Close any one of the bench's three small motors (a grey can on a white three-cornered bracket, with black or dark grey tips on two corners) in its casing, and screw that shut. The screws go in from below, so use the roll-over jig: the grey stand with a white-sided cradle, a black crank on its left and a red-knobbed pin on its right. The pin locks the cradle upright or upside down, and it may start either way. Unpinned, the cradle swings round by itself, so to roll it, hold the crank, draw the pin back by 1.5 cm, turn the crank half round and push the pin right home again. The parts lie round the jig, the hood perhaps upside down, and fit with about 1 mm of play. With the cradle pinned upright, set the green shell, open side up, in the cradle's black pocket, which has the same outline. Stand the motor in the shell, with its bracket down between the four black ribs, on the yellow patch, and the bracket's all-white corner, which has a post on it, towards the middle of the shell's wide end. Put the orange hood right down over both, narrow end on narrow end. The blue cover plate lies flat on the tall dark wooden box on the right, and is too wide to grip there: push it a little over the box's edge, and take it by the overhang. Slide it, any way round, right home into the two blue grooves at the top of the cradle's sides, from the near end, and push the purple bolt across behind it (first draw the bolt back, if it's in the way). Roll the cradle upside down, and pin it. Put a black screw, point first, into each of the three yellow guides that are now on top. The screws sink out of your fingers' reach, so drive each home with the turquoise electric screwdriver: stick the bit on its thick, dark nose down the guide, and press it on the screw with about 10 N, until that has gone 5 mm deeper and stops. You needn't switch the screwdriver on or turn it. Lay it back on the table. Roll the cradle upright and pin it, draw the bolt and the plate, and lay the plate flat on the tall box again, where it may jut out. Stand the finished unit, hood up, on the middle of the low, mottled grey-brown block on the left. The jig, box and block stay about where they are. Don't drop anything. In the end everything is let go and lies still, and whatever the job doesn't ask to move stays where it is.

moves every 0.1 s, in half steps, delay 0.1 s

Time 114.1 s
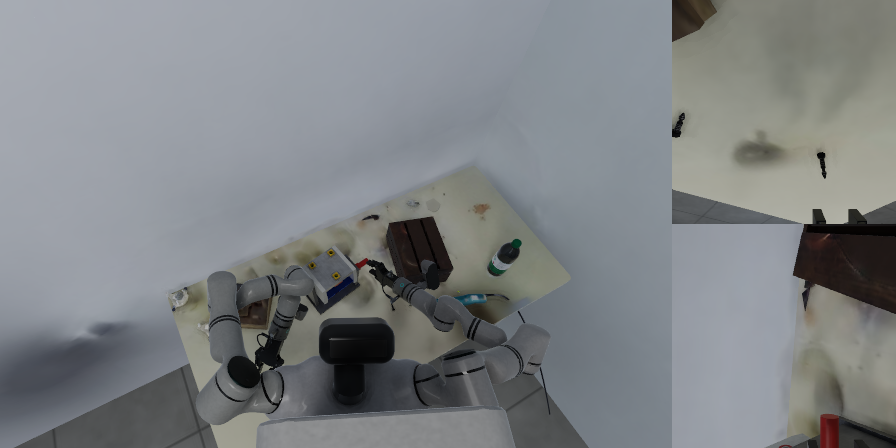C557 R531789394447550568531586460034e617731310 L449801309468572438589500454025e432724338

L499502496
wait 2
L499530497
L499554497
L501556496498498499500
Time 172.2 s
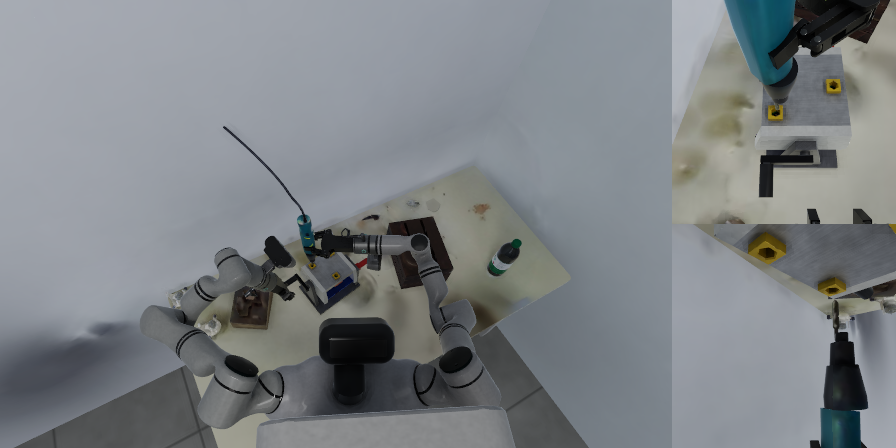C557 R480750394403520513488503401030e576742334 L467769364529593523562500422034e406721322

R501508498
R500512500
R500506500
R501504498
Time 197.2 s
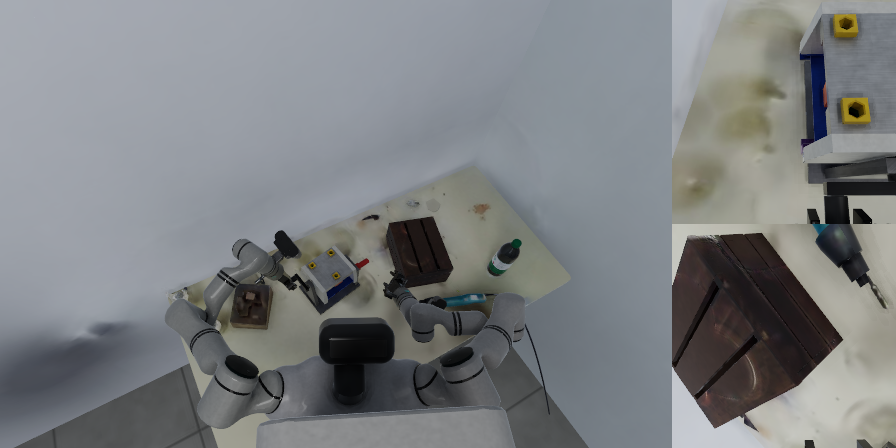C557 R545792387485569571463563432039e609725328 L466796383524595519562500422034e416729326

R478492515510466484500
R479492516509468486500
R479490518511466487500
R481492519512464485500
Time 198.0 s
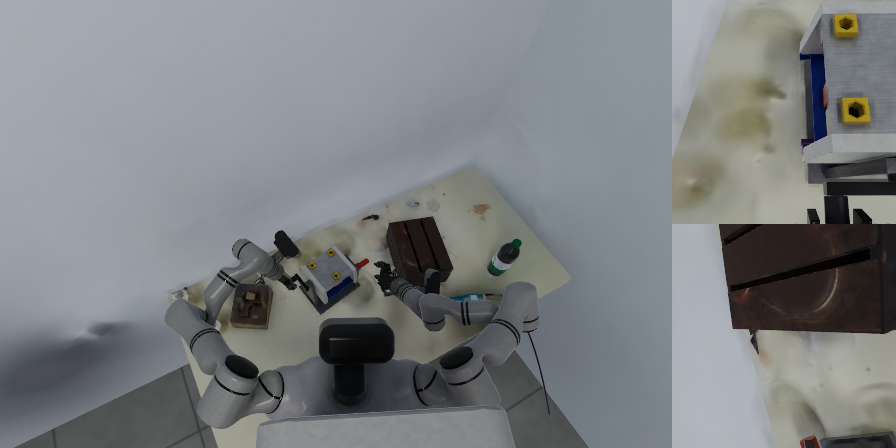C557 R535789393463564567513575435039e612713331 L466796383524595519562500422034e416729326

R484494515510466484500
R478492520511464487500
R479498522510466484500e494476511
R479506524508476490500
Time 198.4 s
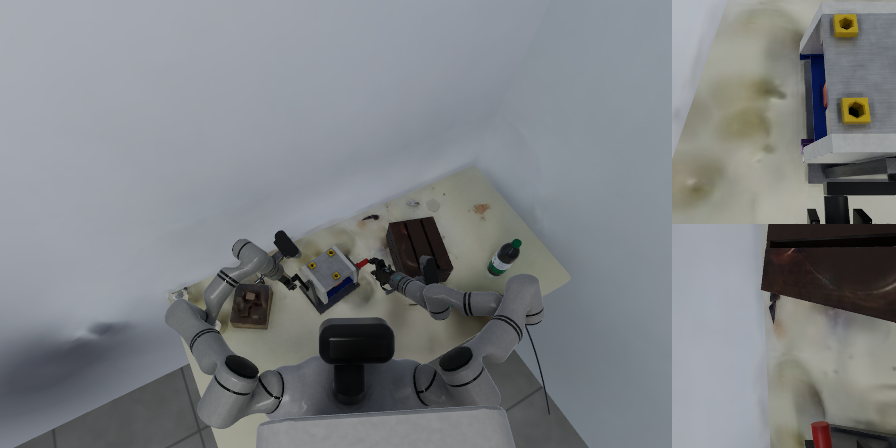C557 R531789397455564562536577447039e611709333 L466796383524595519562500422034e416729326

R477512522503488497500
R480516514501492496500
R482510508501494498500
R488510509
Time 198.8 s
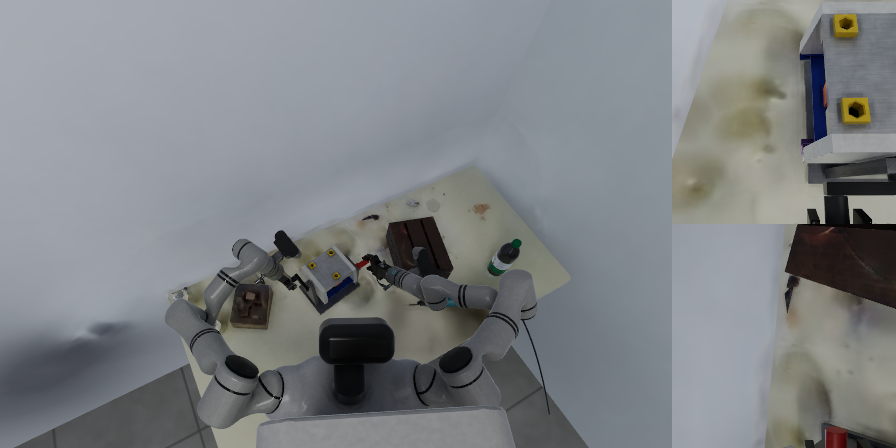C557 R528791400453564560540577450039e609709335 L466796383524595519562500422034e416729326

R491510507
R492510506e496518499
R492510506e497520497
R494512504
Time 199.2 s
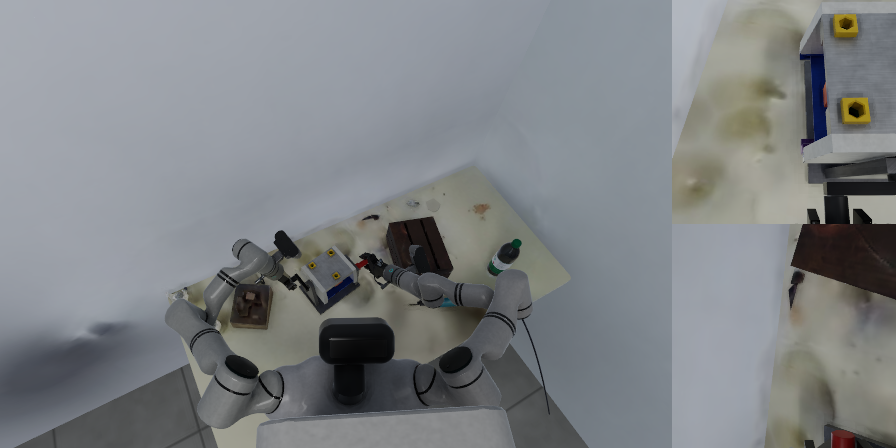C557 R527793402453564560540577450039e607711336 L466796383524595519562500422034e416729326

R494510506
R494506504
R496502501
hold
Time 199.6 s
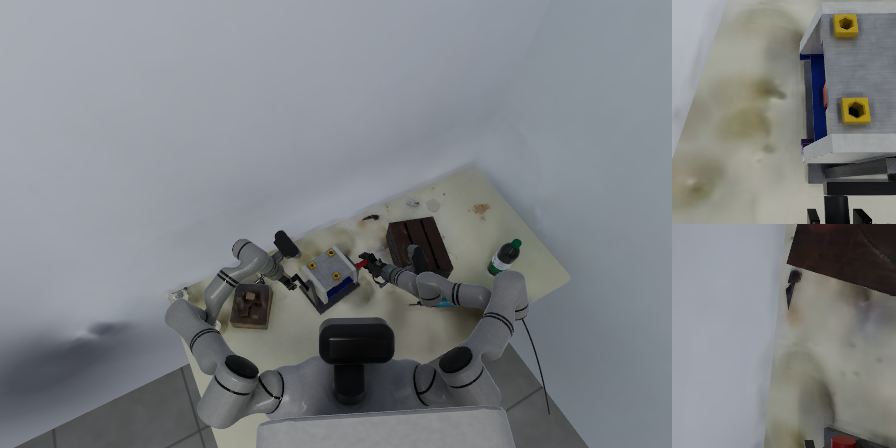C557 R526794403453564560540577450039e607713336 L466796383524595519562500422034e416729326

hold
hold
R498500499500500500462 L500500500500500500466
R500500500500500500462 L500500500500500500466
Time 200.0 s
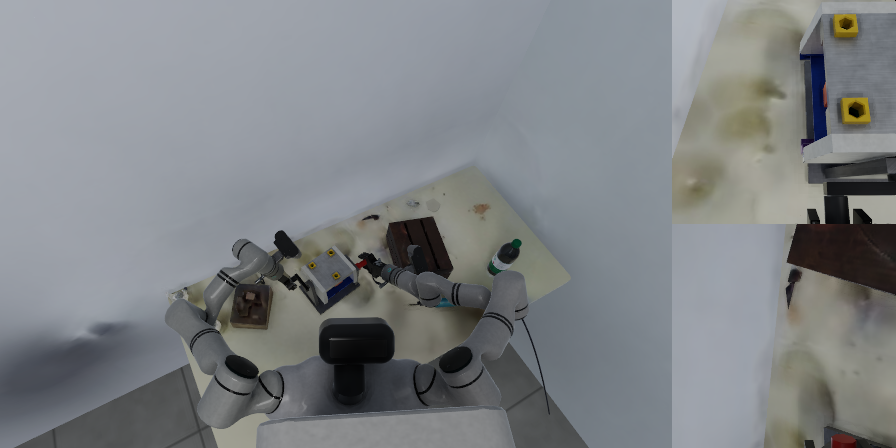C557 R526794402453564560540577450022e606713336 L466796383524595519562500422020e416729326

R500500500500500500475 L500500500500500500479
R497498501500498500484 L500500500500500500483
R497498501500498500484 L500500500500500500483
R500498500500500500484 L500500500500500500483
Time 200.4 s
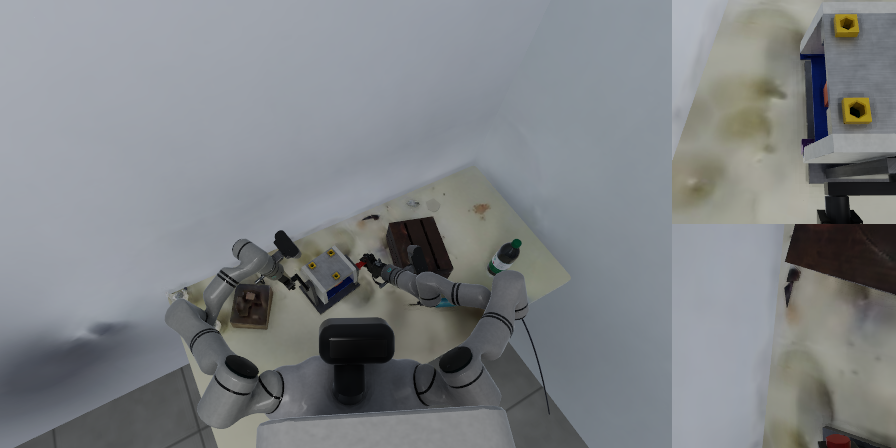C557 R526795402453565560540576450018e606713337 L466796383524595519562500422018e416729326

hold
hold
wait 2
R506498506
R513500511
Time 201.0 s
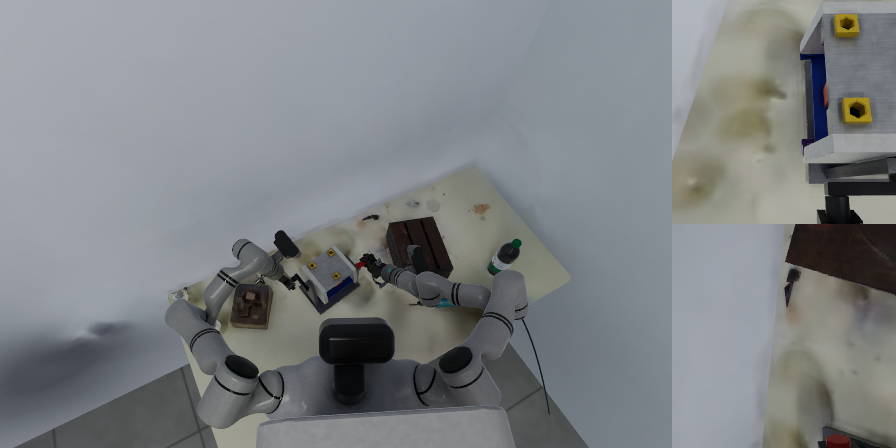C557 R526795402452565559540576449018e606712337 L466796383524595519562500422018e416729326

R517500517
R524498521
R521498518
R516498514e506504494
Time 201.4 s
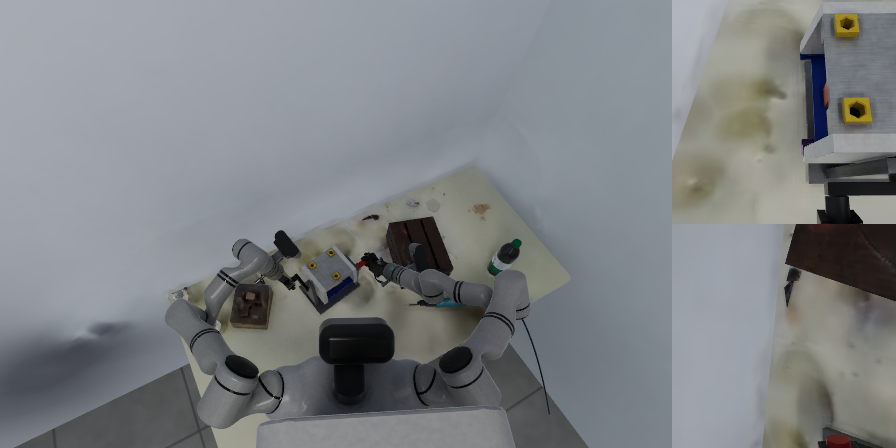C557 R528795404452565559540576450018e607712336 L466796383524595519562500422018e416729326

R506500506e504508495 L500490500
R506500506 L500480500
R506500506 L503472497
R506500506 L504468495
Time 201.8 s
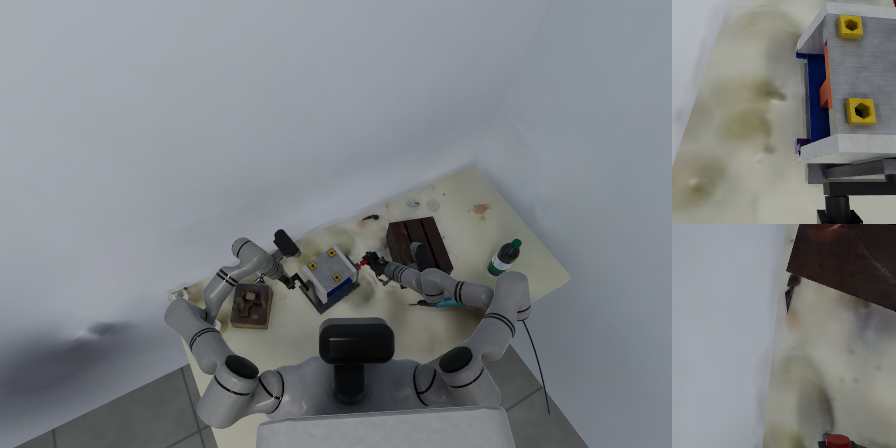C557 R528795404452565559540576449018e608712336 L466792382524595519562500422018e415728326

R504500506 L508466490
R503500503 L512464485
L519464477
L523466472
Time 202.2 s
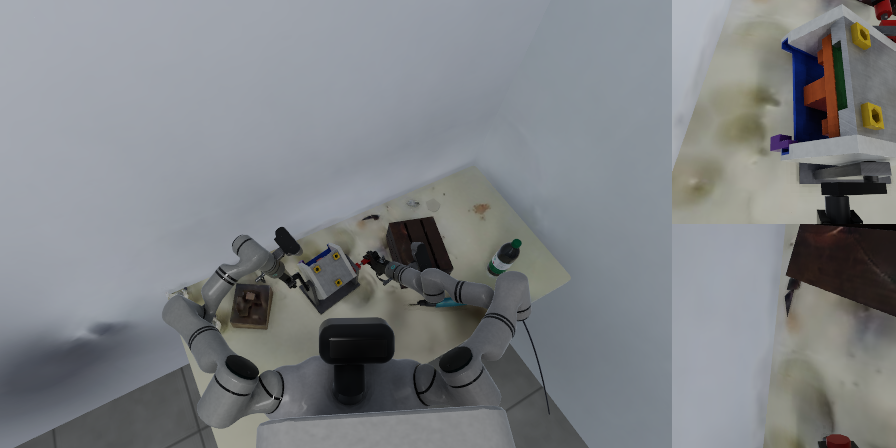C557 R529794405453565560540576450018e608712336 L469785379524595519563500422018e415726328

L530474464
L534482459
L535496455
L534508457
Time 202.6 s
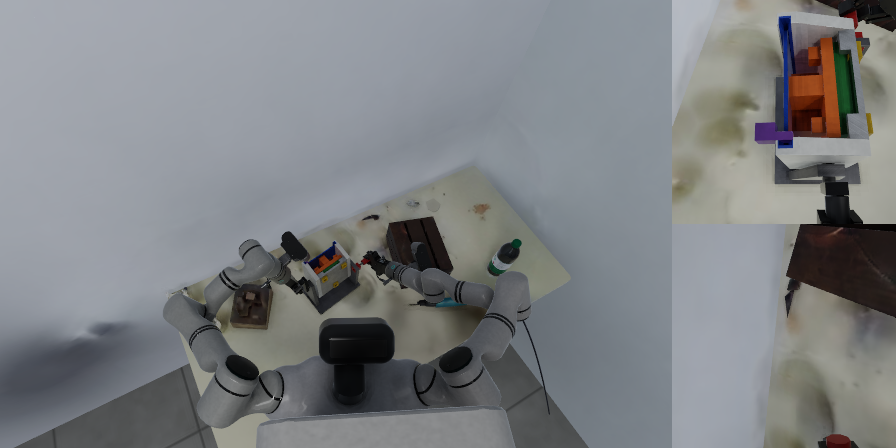C557 R529794405453565560540576450018e608712336 L475782372524595519563500422018e416726328

L530520462
L527528465
Re505508493 L516518480
Re505510493 L511520487
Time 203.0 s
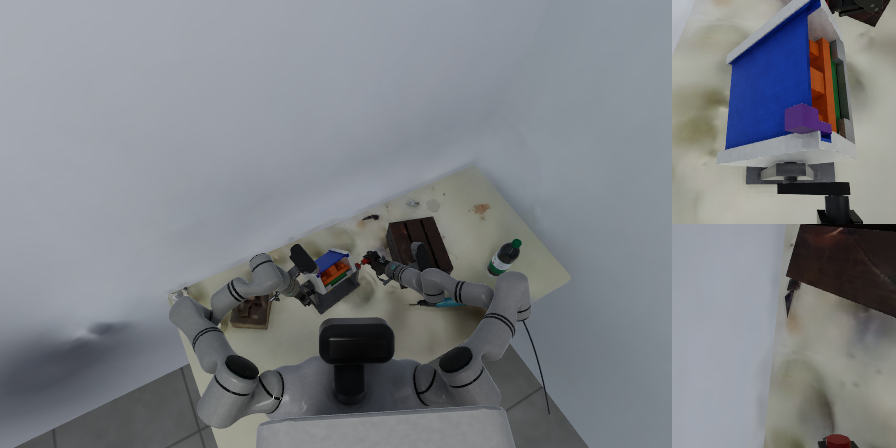C557 R529794405453565560541576450018e608713335 L480787365524595519562500422018e418731326

L509524486
L508522488
L505518493
L504518495
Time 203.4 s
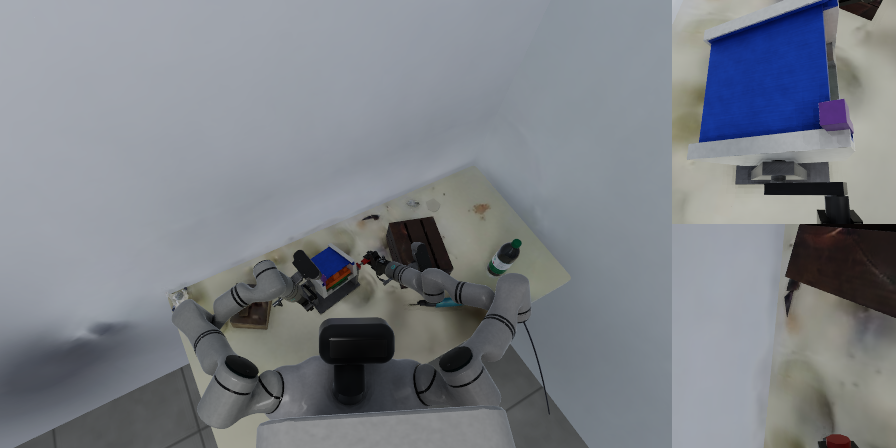C557 R529794405453565560540576450018e608713335 L481791363524595519562500422018e419733325

L503516497
L501512496
L501512498
L501512498
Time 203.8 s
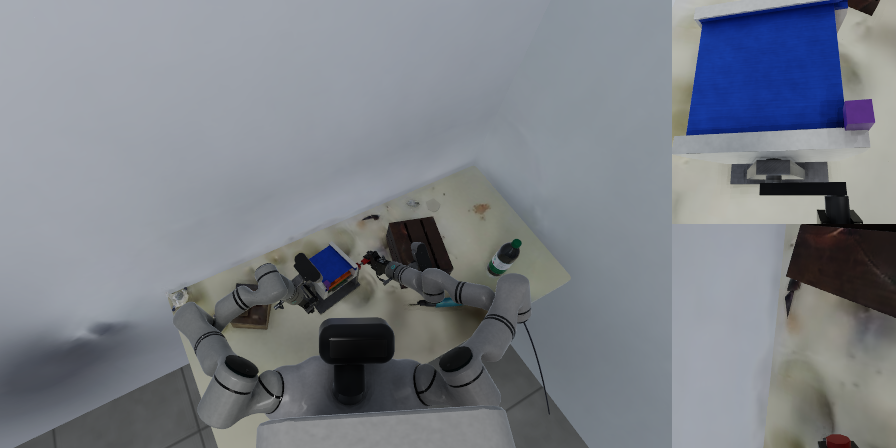C557 R529794405453565560540576450018e608713335 L482793363524595519562500422018e419734324

L501514498
L500512500
L500506500
hold
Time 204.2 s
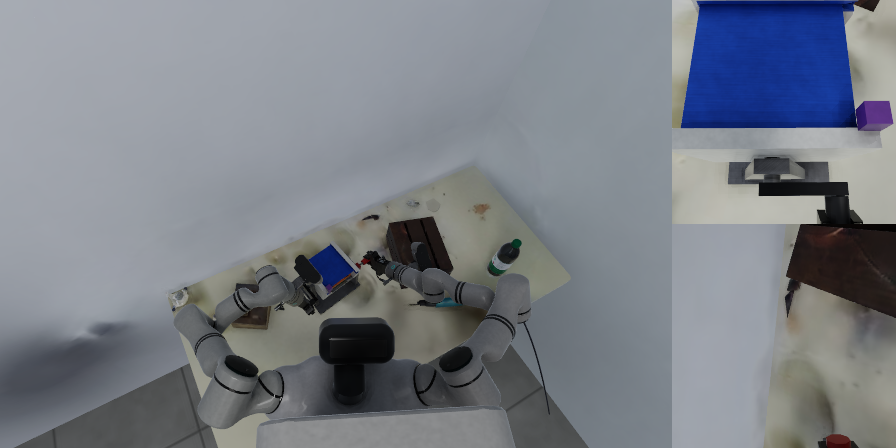C557 R529794405453565560540576450018e608714335 L482795363524595519562500422018e419735323

hold
hold
R495500496
R490500492
R490500492
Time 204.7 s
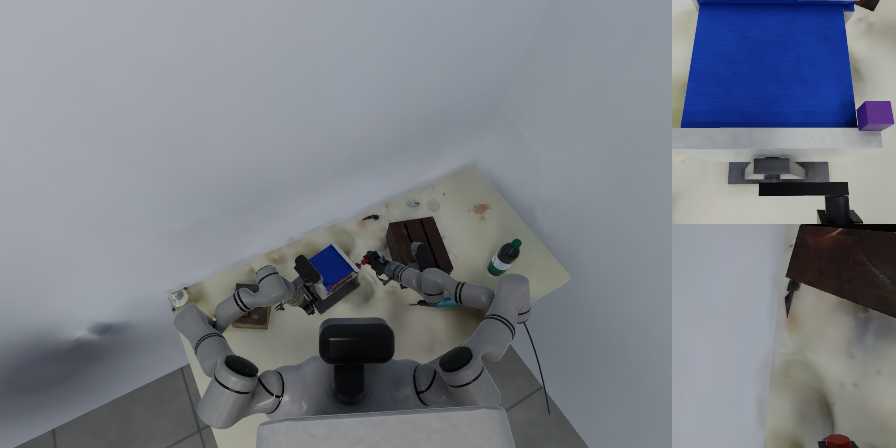C557 R529795405453565560540576449018e608714335 L482795363524595519562500422018e419735323

R485500488
R482500485
R481500487
R483500488
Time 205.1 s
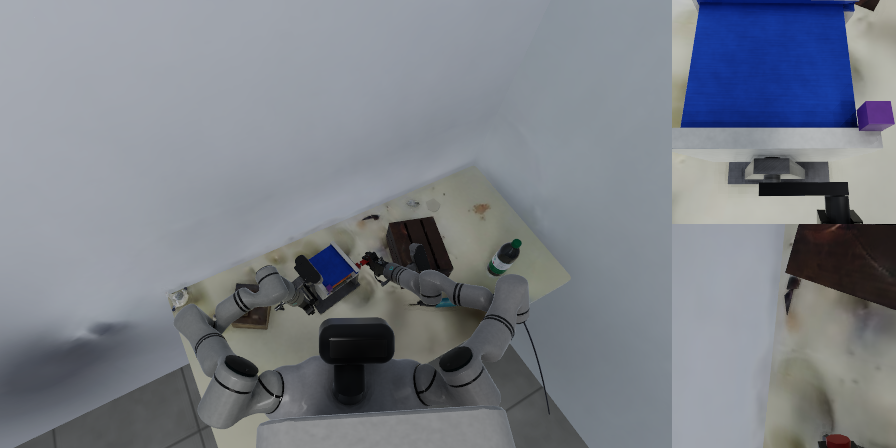C557 R528795404453565560540576449018e608715335 L482795363524595519562500422018e419735323

R482500485
R482500485
R487498489
R493498495
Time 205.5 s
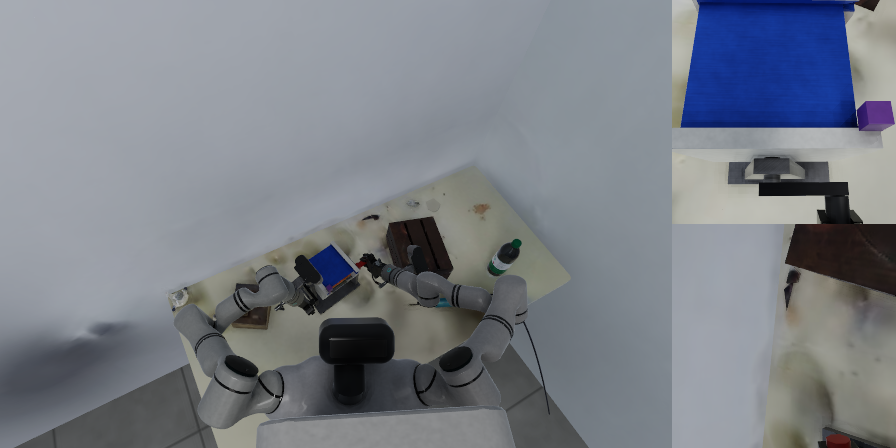C557 R526795403453565560540576449018e607716335 L482795363524595519562500422018e419735323

R493500495
R493500495
R493498495
R493498495
R495500496
R495500496
R495498496501498503518
R495500496499498502518
R495500496499498502515
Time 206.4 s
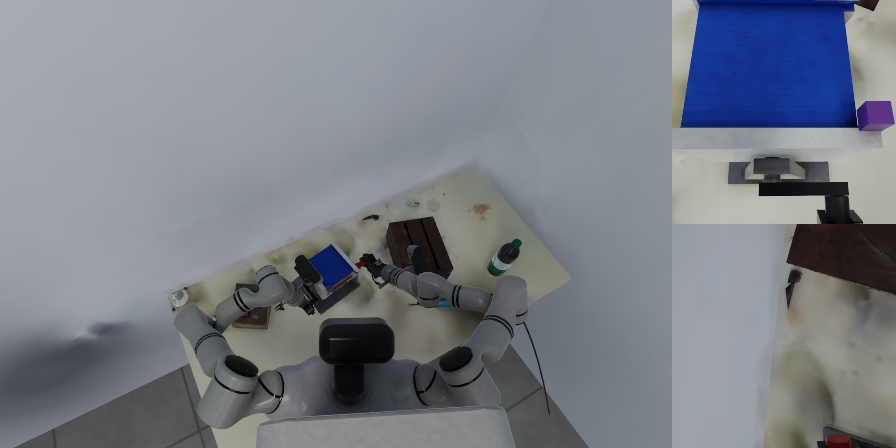C557 R524794402451564560540577450032e607716335 L482795363524595519562500422018e419735323

R508506501
R510506501
R508502503
R504502501
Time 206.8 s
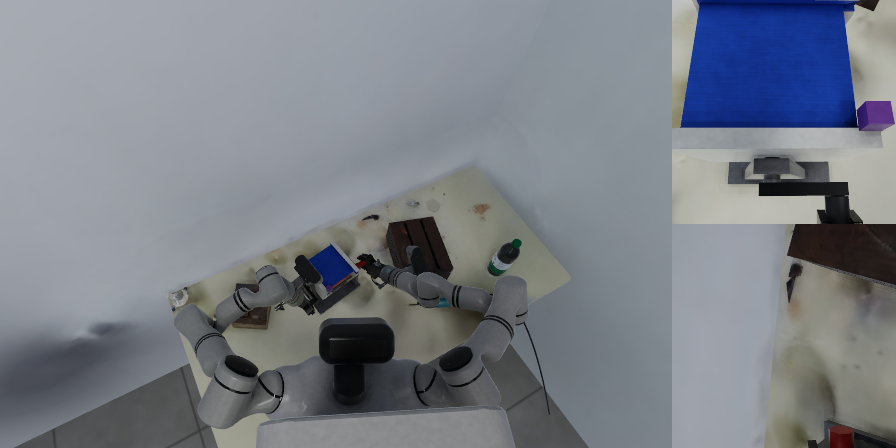C557 R525794402451564560540577450034e608715334 L482795363524595519562500422018e419735323

R516480485 L500500500500500500517
R527458467502500501500 L500500500500500500517
R532450465 L500500500500500500514
R520438467511496510500 L502458501
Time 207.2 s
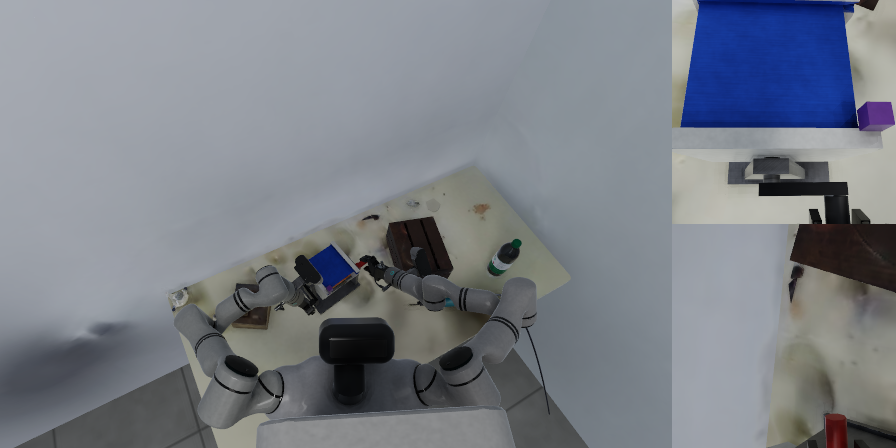C557 R528788396451563560540577451034e613713329 L482795363524595519562500421034e419734325

R505422468520490520500 L504416501
R499442466519490519495 L511410512499500504500
R496464469515492516495 L516426514497500508500
R490472473514494515500 L520436516
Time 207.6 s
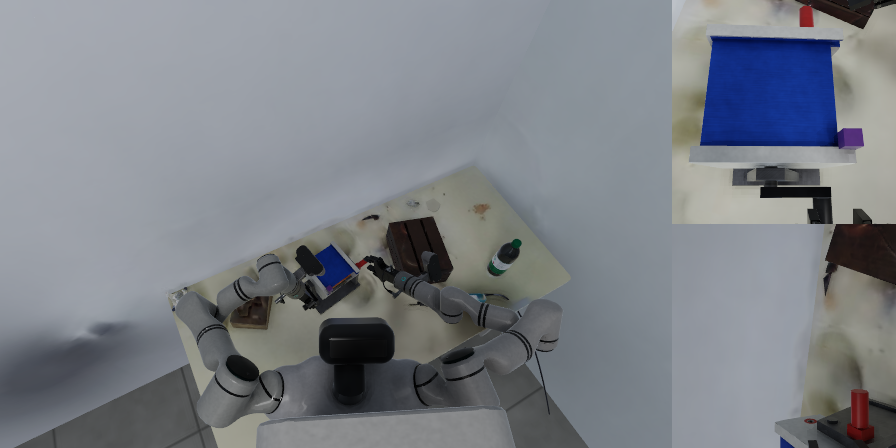C557 R528775391439547564532588465031e621717315 L484780363522596517563499422034e424726332

R485482469513492517491 L531446521498502506475
R482488466513492517492 L542452526495500509475
R486496467511494517495 L549456524495500507484
R484500469515492518500 L555480526493502508500e564448534
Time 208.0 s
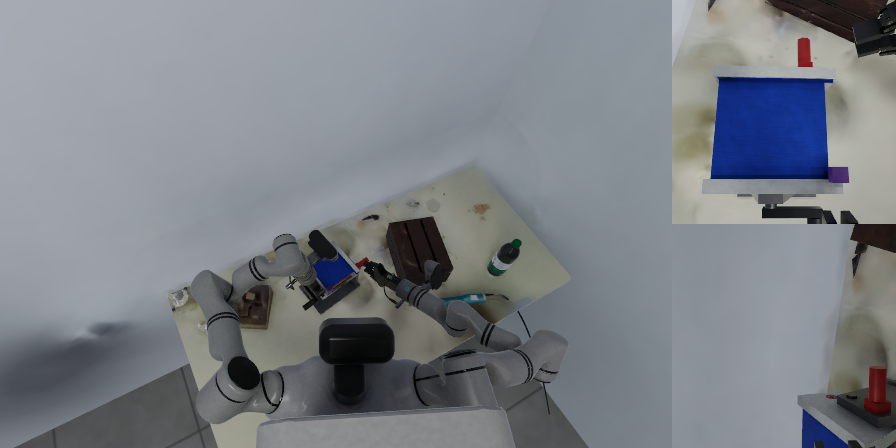C557 R525771385431533564523594476023e621728300 L492770368517597514563500422008e435717341

R484506469517492519500 L561504530492500510500e575456527
R485508471511494517500 L556506526495500507500
R483518471512492519500 L537524515496502505500
R485528471516490521500 L519540511
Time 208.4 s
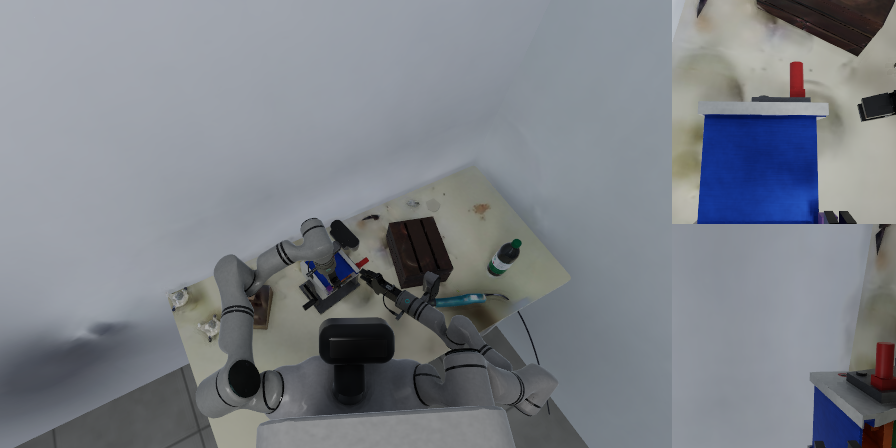C557 R522773379424518563514598489023e613741287 L501773373512599509562500422007e446711345

R487528476510494519500 L511536506
R486518485508496513500 L505524504
R491518490509496512500 L501516503
R494518492507496511500 L499514502
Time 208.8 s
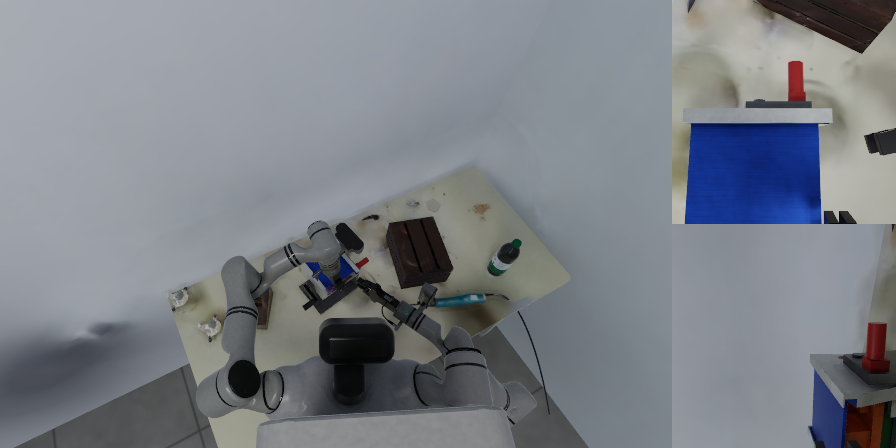C557 R520780375420505560505600497023e602750282 L503778374511599509562500422007e448713345

R494512494506498508500 L499512502
R493506495504498508500 L497510501
R495506496502498507500 L499508502
R497506497504498506500 L499506502
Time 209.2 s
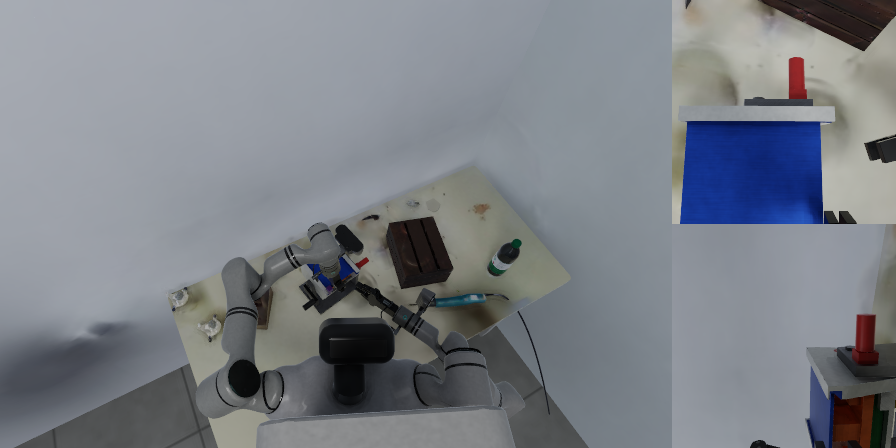C557 R520783374419501559501600500023e598753283 L503780374511599509562500422007e448714345

R497506497505498504500 L499506502
R496506499504498506500 L499508502
L499506502
hold
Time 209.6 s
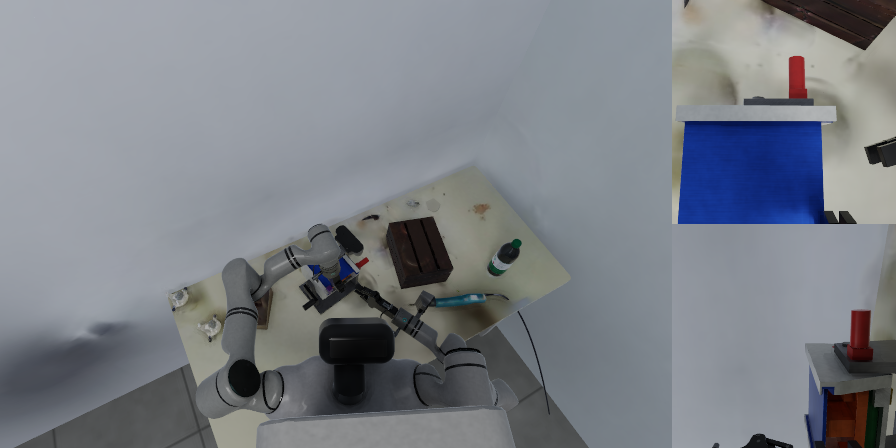C557 R519785373418497558498600502023e596754285 L503781374511599509562500422007e448715345

R499496502
hold
hold
hold
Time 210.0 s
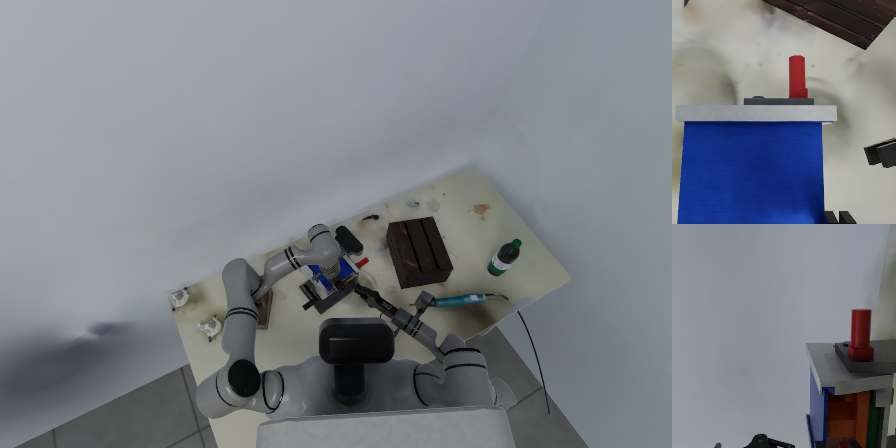C557 R519784373418497558498600502023e596754285 L503781374512599509562500422007e448715345

hold
L495500496
L491500495499500502500
L489500496
L489500494
L488500492
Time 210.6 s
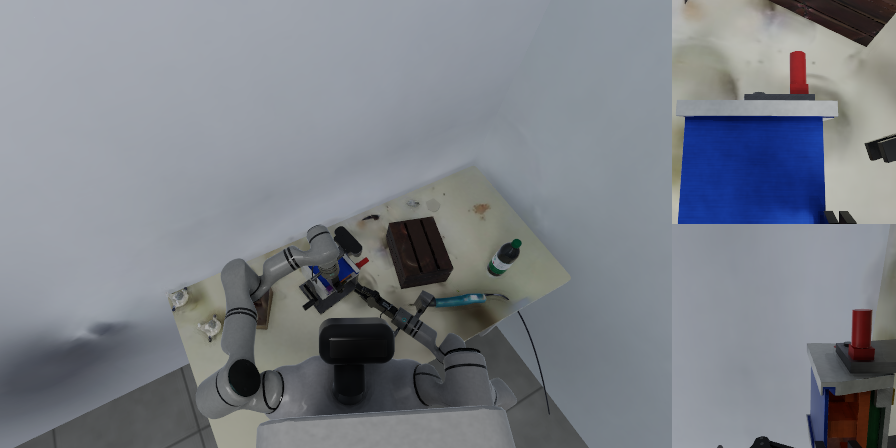C557 R519784373418497558498600502023e596754285 L502781373511599509562500422007e447715344

L488500492
L486500491
L484500490
L487500493
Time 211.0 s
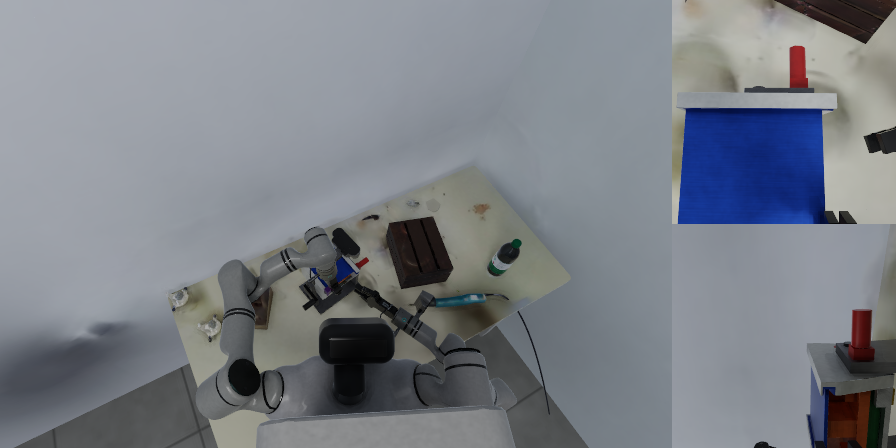C557 R519784373418497558498600502023e596754285 L500782371511599509562500422007e445716344

L491500497
L494500498
L494500498
L494500498
L494500498
L497500497
L497500497
L497500497
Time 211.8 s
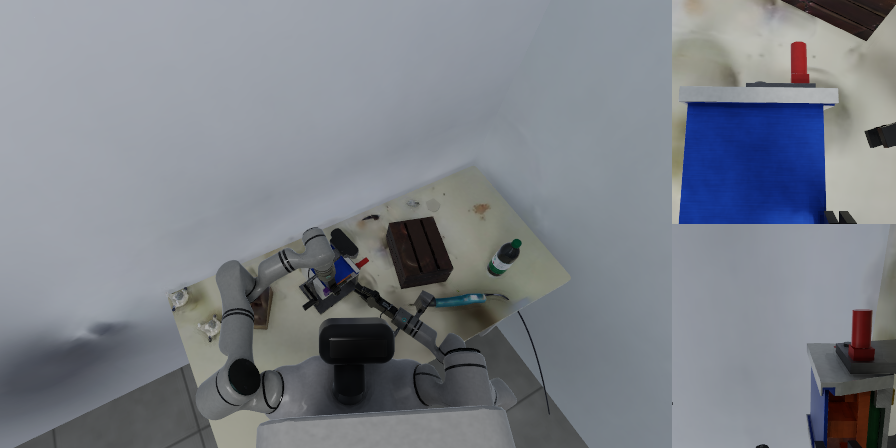C557 R519784373418497558498600502023e595755285 L499781371511599509562500422007e445716344

hold
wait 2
R470498502 L504476501
R439496504 L507452505
R432494501 L512448508
